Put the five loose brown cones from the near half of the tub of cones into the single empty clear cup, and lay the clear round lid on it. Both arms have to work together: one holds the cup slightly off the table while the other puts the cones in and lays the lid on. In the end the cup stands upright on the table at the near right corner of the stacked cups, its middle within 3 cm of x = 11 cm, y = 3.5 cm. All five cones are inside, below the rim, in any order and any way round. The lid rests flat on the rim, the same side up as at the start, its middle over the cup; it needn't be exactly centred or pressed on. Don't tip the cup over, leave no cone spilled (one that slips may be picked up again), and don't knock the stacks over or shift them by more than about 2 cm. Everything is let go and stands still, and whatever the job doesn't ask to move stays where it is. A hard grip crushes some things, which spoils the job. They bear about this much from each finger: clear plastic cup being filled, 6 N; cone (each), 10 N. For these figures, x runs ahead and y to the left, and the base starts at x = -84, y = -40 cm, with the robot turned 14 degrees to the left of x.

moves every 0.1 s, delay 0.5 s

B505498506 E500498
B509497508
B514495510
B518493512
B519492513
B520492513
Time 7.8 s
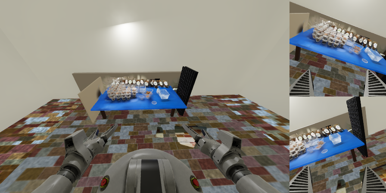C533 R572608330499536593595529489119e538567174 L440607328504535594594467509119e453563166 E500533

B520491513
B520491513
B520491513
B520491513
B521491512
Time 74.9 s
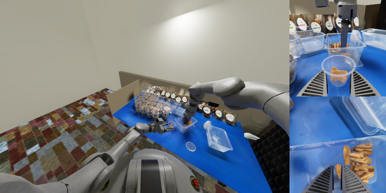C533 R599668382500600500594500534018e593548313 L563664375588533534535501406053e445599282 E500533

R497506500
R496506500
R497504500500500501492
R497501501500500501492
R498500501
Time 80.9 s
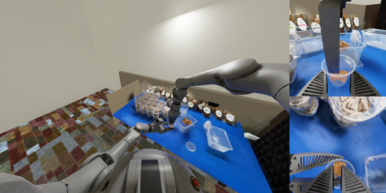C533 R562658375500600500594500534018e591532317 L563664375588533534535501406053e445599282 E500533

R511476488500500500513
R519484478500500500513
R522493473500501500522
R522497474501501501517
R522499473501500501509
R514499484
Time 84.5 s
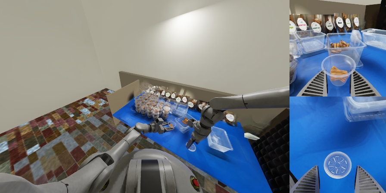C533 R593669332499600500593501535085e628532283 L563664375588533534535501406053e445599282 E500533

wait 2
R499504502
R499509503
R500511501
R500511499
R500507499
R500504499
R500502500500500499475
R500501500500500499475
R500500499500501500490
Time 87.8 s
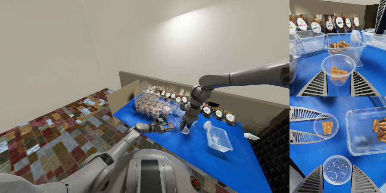C533 R579646353501600502594499535065e618523297 L563664375588533534535501406053e445599282 E500533

R482501520500499498500
R489502510
R492507506
R493511506
R494511505
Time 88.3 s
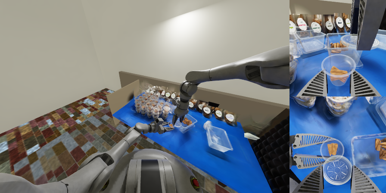C533 R568645369502600502594497534065e604524309 L563664375588533534535501406053e445599282 E500533

R497510501
R499510499
R499509499
R499508500
R499507500
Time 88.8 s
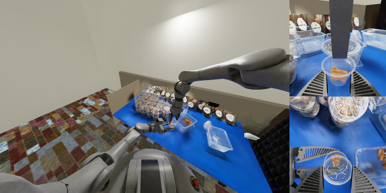C533 R564648374503600503594496535065e596527314 L563664375588533534535501406053e445599282 E500533

R499507500
R499507500
R499506501
R499504501e496498502
R499502500e497496502
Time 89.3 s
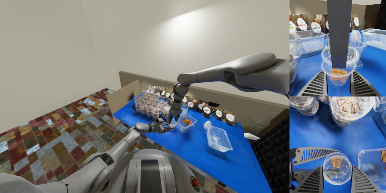C533 R564651373504600502594496535065e595529315 L563664375588533534535501406053e445599282 E500533

R498499502
R498498502
hold
hold
hold
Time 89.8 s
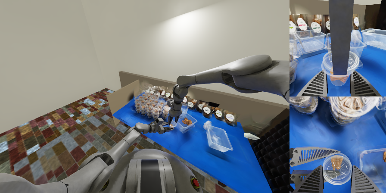C533 R564654373504600502594496535065e594530315 L563664375588533534535501406053e445599282 E500533

hold
hold
hold
hold
R500504500
R500507500
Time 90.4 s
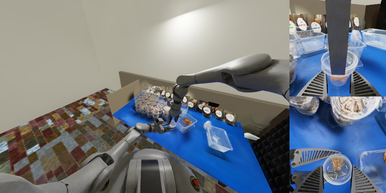C533 R563653374504600502593496535065e594530315 L563664375588533534535501406053e445599282 E500533

R500509500
R501509499
R501507498
R501504499
R500503499500500500514
R500503498499500500511
R501503499499500500507
R501503498
R500502498
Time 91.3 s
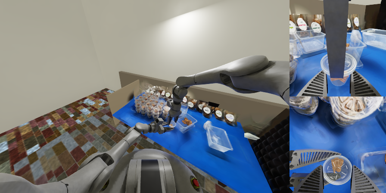C533 R563655374503600502594496535065e593531315 L563664375588533534535501406053e445599282 E500533

hold
R500492499
R500482499
R502475499
R506472499
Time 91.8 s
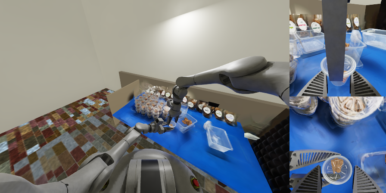C533 R563656374503600502594496535075e593530315 L563664375588533534535501406053e445599282 E500533

R514468495
R521464491
R520468492
R516474495
R509486498
R504493501
